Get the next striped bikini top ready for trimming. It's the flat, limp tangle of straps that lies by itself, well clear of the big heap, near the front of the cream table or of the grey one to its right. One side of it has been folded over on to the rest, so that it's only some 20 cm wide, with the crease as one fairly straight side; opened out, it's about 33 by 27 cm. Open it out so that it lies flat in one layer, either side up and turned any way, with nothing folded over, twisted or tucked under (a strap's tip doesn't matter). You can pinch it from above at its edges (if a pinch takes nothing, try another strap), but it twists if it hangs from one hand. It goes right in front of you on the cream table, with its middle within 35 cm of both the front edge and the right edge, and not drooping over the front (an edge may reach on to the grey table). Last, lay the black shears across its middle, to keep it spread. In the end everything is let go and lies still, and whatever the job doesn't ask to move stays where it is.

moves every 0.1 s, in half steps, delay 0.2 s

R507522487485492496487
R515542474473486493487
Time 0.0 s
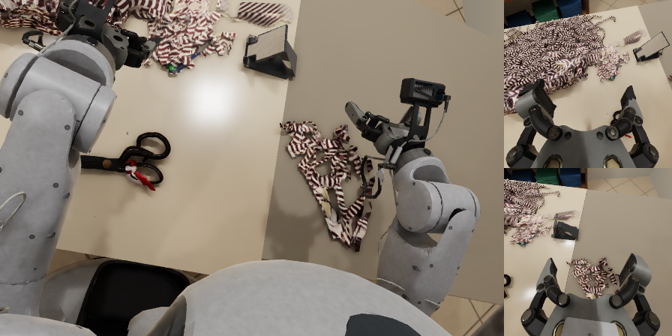C564 R631659322502555583600498498121e623658199 L514658341526557578594503467121e482654222

R525546473469484490479
R525546473467484490486
R525546473467482490480
R527546473469482490486e573478518
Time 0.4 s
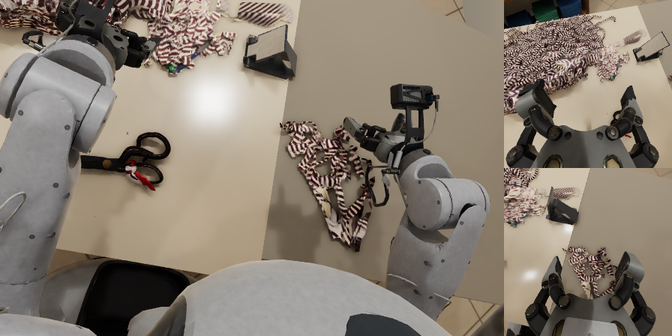C564 R633666317498568573600495507105e627658200 L514658341526557578594503467121e482654222

R527546473469484490479e580472515
R529550470466484488486
R527548473467482490480
R523548473467482490486e593446523
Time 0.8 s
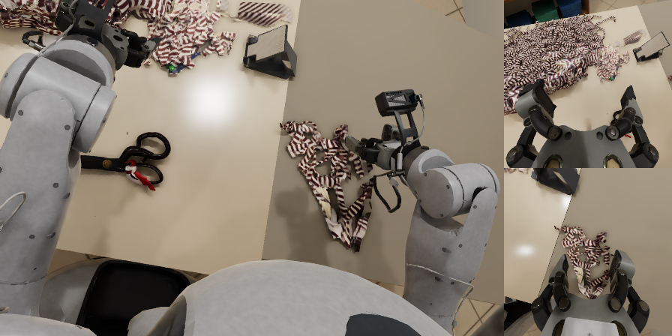C564 R637676311494583555598493521081e639654204 L514658341526557578594503467121e482654222

R529548470466482488479e606430526
R537550468466482486486
R526528483481490490492
R518522486483490492486e541460523
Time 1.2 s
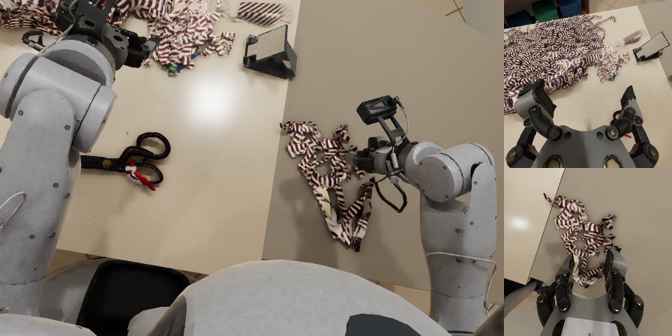C564 R640688304494595530593495537053e656644209 L514658341526557578594503467121e482654222

R514528482479488494487e542454529
R526530481479490492491
R517514492489494495500
R507512493492496497487e518474518
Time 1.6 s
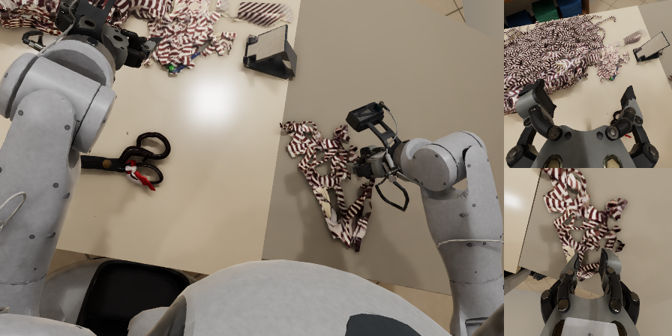C564 R643694300496599515589497545037e664636214 L514658341526557578594503467121e482654222

R507514491490494497487e520470520
R515514490489494495492
R511510495491496495500
R507512493492496497500
